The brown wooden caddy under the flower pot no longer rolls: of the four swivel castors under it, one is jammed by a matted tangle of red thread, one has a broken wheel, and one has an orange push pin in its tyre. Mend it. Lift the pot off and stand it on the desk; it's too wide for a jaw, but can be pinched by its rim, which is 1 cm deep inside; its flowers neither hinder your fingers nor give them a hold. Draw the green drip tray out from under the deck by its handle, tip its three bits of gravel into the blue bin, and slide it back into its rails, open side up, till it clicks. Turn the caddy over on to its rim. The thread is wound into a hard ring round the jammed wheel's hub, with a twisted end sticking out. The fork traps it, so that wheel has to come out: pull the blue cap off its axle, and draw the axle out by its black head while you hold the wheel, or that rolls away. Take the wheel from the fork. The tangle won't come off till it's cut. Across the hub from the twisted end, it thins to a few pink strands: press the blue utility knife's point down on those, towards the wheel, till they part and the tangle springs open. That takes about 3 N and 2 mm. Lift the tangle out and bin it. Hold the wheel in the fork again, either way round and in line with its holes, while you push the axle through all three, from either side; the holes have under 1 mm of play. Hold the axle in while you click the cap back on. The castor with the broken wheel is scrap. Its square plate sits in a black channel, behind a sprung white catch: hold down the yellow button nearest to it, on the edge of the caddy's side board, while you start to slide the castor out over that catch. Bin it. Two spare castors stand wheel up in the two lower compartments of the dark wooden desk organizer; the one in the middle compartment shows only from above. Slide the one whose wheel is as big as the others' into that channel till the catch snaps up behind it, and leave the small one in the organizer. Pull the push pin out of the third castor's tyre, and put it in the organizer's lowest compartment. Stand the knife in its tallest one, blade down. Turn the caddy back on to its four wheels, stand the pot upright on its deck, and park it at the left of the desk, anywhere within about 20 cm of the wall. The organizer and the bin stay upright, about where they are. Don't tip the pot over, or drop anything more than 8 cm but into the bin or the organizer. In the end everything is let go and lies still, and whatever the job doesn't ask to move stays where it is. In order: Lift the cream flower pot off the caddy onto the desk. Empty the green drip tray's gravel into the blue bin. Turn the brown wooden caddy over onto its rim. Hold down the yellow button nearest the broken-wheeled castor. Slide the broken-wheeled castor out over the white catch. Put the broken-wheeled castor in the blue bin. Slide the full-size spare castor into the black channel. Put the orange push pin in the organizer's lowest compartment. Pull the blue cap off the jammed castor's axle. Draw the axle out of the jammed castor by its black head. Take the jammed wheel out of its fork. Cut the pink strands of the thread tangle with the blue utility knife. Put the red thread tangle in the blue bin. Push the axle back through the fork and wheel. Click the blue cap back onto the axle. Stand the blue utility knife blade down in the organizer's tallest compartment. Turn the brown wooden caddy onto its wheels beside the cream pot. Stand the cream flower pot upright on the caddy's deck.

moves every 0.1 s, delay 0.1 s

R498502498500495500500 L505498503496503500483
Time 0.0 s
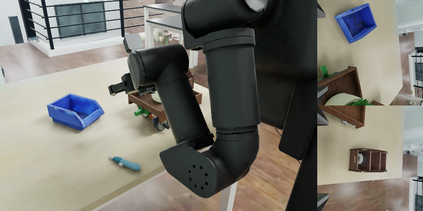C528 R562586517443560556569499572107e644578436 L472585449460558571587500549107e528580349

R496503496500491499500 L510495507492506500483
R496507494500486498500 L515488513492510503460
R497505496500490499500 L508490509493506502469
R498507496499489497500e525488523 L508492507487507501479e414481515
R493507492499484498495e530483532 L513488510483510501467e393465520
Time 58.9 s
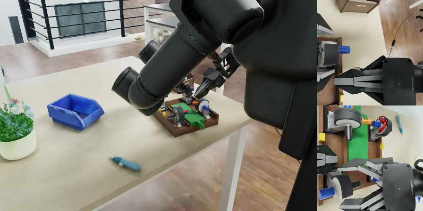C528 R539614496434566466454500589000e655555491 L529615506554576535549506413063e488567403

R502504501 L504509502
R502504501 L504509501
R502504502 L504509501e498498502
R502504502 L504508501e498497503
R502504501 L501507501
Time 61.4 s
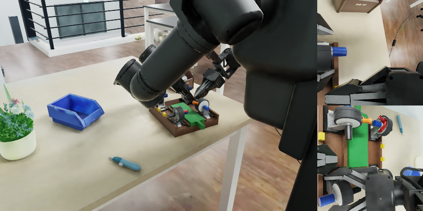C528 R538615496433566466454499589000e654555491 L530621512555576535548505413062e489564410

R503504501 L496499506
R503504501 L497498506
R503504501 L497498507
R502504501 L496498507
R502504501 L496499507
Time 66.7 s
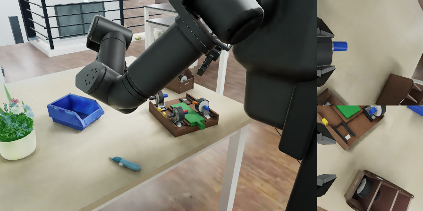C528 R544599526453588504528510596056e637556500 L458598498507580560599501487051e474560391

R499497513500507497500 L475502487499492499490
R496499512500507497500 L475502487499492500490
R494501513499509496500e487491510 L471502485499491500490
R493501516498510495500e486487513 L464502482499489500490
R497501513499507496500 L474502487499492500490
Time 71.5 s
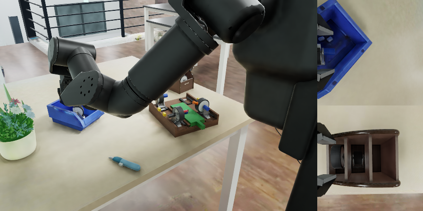C528 R529607550486597517576500565056e607540513 L417612478483582555595500530061e473560384

R499516500
R500514500
R500509500
R500507500
R500507500
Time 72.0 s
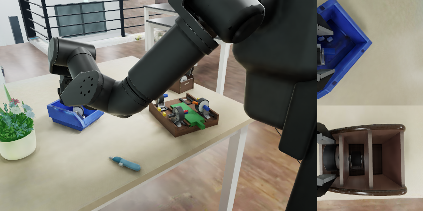C528 R529614551486598517576500565056e604542512 L417612478483582555595500530061e473560384

R500508500
R500508500
R501508500
R501508500
R501505500
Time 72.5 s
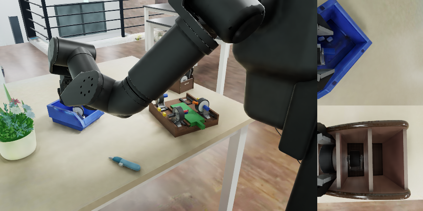C528 R528616551486597517576500565056e604542511 L417612478483582555595500530061e473560384

R501503499
R500502499500499500460
R500501499500499500460
R501501500500500500460
R501501500500500500460
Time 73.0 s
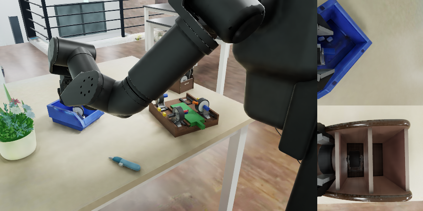C528 R528617551485597517576500565055e603542511 L417612478483582555595500530061e473560384

R501501500500500500460
hold
hold
R501501499
hold
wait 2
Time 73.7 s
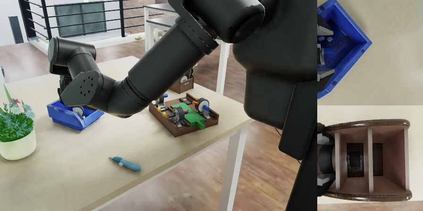C528 R528617551485597517576500565055e604542511 L417612478483582555595500530061e473560384

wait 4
R501495500 L502487495
R501489500 L503473491
R499480501 L510465490500503501495
R497474502 L520467490500507501495
R496470503 L531481494500511500484
R497469503 L535494497499513500486
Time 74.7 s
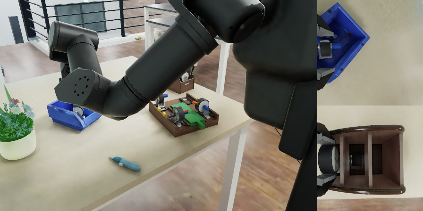C528 R529611550487598516576500565055e605541512 L424600474486582556597500524056e471558379

R497471503 L535502498498513500491
R497470503 L534501498499513501486
R497467502501499501490 L536500498499514501487
R497468502 L535501498499513500491e494492487
R501480498501494501490 L535501498499513500485e493490489
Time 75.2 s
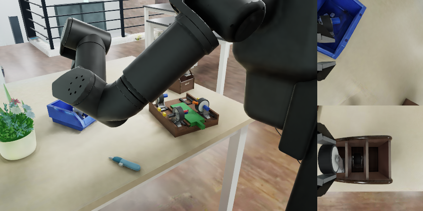C528 R529597550486598516575500566055e606537514 L441599473499583556600501501035e470557371

R504490493501489501490 L534500497498513501487
R505494493501489501490 L534499499498513500491
R506496492501488501490e510488505 L534498500499513500486
R507498490500486500490e511487506 L535498499500514501488
R508497493502487499490 L533499499499513501492
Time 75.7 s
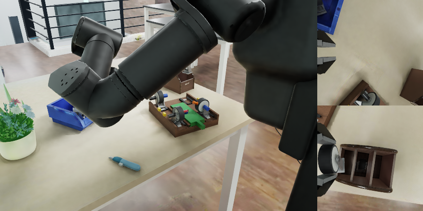C528 R532595545482598512559501580055e610534516 L460600472512584553597501476012e467553368

R506497491501487500490 L533499499499513501488
R506498489501486501490 L535498499499513500489
R506498491501488501490e512489504 L533499498499512500500
R506498490500488501490e513486505 L533499499499513501500
R508497492502486500490 L535498499499514501500
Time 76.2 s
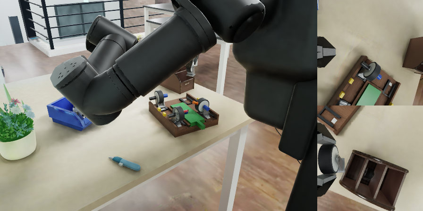C528 R536595539480598508540501592055e615531517 L477600472523585547589501455000e466551368

R506497491501487500490 L533498499499513501500
R505498489500487501490 L533498499500513501500
R507498489501486501490e514486503 L536499499500514500500
R506498489501487501490e515481504 L534499499499513500500
R507500492502486500490 L533503500499512500500
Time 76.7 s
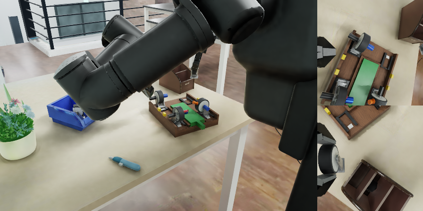C528 R540596533478598503517501599055e621527518 L494600471533586539577500436000e465550371

R507504491501484500490 L534507501499513501500
R505503492501487500490 L527507500499510500500
R504504493501488501490e509485502 L517516503500505500500
R503507494501487501490e509484502 L510528505
R506509495501487500490 L511534503499501500500
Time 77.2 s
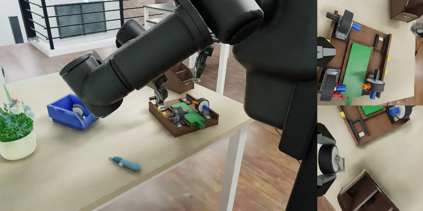C528 R543599529478597498495501600055e626522519 L505605472536586535568501426000e466552376

R505509494501487500490 L510535503
R505509494501487500490 L508536505
R504509493500487500490 L508537504
R502505496500492500490 L505524502
R504508495501489500490 L502509499
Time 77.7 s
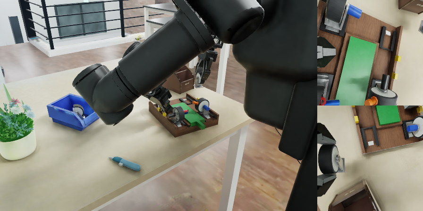C528 R546605525479598493474501596055e629519519 L509622475537586534567501426000e470558378

R504512492501483501490 L500504498
R505517492500488500490 L500504498
R503516497500495500490 L500504498
R500513501 L500504498
R499511501 L500504498
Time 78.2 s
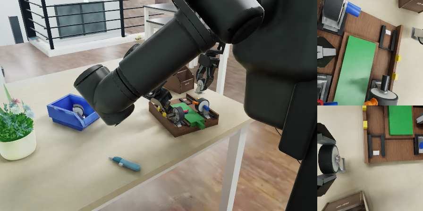C528 R548612523480597490458501591055e630520518 L509622476537586534567501426000e471558379

R498508501500498500490 L500504497
R498506501 L500504497
R498505501 L500504497
R498505501 L500504497
R497505501 L500504497
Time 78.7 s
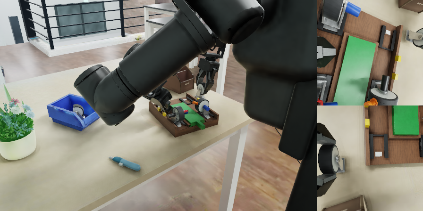C528 R549616522481598489456502590055e630522518 L509622476537586535567501426000e471558379

R498505501501499501490 L500504497
R498502502 L500504497
R498500502 L500504497
R498498503 L500504497
R498498503 L500504497
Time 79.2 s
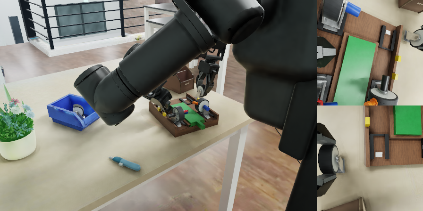C528 R549618522480597489456501590055e629523518 L509622476537586535567501426000e471558379

R498498503 L500504497
R498498503 L500504497
R498498503 L500504497
R498498502 L500504497
R498499500 L500504497
L500504497
L500504497
L500504497
L500504497
R500500500500500500514 L500504497
R500500500500500500512 L500504497
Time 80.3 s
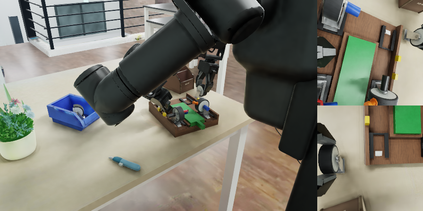C528 R548618522480597490456500590055e629523518 L509622476537586535567501426000e471558379

R500500500500500500510 L500504497
L500504497
L500504497
L500504497
L500504497
R500489501 L500504497
R500478501 L500504497
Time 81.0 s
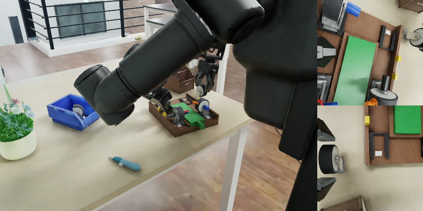C528 R548618523480598490456500590066e629522518 L509622476537586535567501426000e471558379

R496478507503499496500 L500504497
R493487511504499492500 L500504497
R491492511504499492500 L500504497
R496496508503500496500 L500504497
R497498507503500496500 L500504497
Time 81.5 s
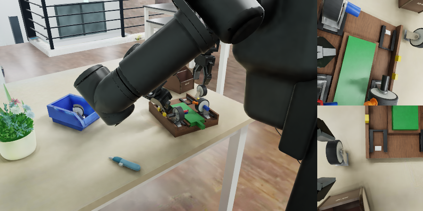C528 R546610526489599494455500589066e622518520 L509622476537586535567501426000e471558379

R498499507503500495500 L500504497
R496498506502499496500 L500504497
R498498506502500496500 L500504497
R498498507502500496500 L500504497
R497498506502499496500 L500504497
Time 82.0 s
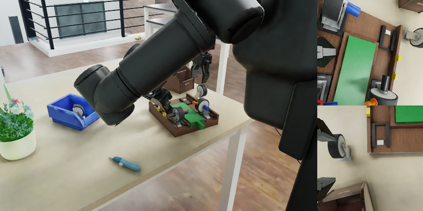C528 R545610529496600498455500589066e616517520 L509622476537586535567501426000e471558379

R498498506502500496500 L500504497
R499499503 L500504497
R500500502501523500487 L500504497
R501501501500545500487 L500504497
R498501496498553501490 L500504497
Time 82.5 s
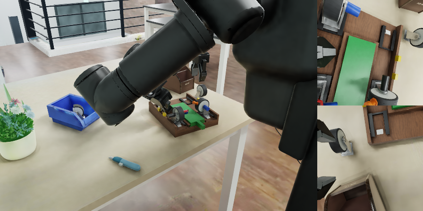C528 R544609532500600503475497597059e612519520 L509622476537586535567501426000e471558379

R498503494497554502500 L500504497
R500499499498562501500e505517496 L500504497
R501497499498574500500e522516497 L500504497
R505494503497587498500e537516496 L500504497
R514492509496599494500e548518495 L500504497
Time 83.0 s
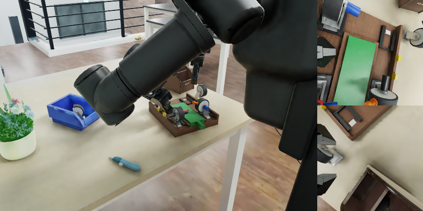C528 R537610529489599503536502593053e612531517 L509622476537586535567501426000e471558379

R527495510493583489500e541514495 L500504497
R537500505490560486500e530510496 L500504497
R532504499492531488500e517505497 L500504497
R511504497498507496500 L500504497
R500500497 L500504497
